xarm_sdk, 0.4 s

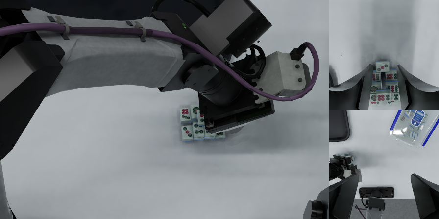R 271 -275 314, 49 0 -87, -1 -100 0, 87. L 203 -118 34, 2 -57 -82, -100 -4 1, 38. Camera -114 -1 717, 43 -1 -90, 0 -100 1
right.set_servo_cartesian([270.9, -275.0, 313.8, -179.9, -29.1, -0.6])
right.set_gripper_position(850)
left.set_servo_cartesian([202.9, -117.9, 33.5, 179.5, -35.0, -87.2])
left.set_gripper_position(375)

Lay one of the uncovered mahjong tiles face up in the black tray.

left.set_servo_cartesian([206.5, -116.8, 23.5, 180.1, -34.2, -85.6])
left.set_gripper_position(369)
